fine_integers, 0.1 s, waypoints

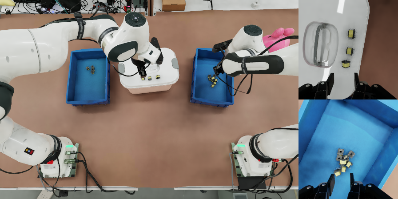R 413 -384 122, 1 0 -100, 35 -93 0, 33. L 357 67 240, 0 0 -100, -97 -25 0, 43. Camera -87 23 1040, 35 0 -94, 0 -100 -1
41290,-38359,12236,30898,5666,119,3306,35665,6690,23957,24834,-19198,30,4261

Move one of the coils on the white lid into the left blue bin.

41422,-37954,12054,30838,5753,24,3273,35734,6623,23800,24834,-19170,-80,4220
